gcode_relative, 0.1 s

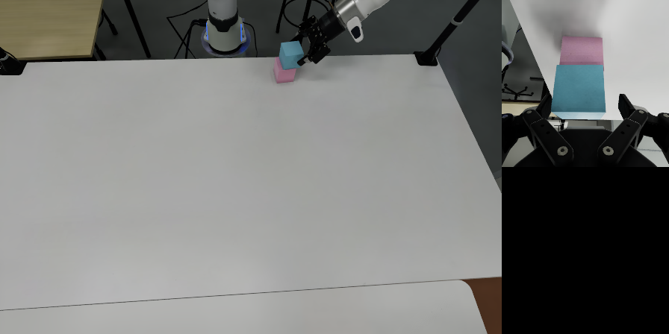R 301 260 102, 14 -70 -70, 98 22 -2, 89. Camera 1020 117 753, -42 2 -91, -3 100 3

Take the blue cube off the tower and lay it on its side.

G4 P0
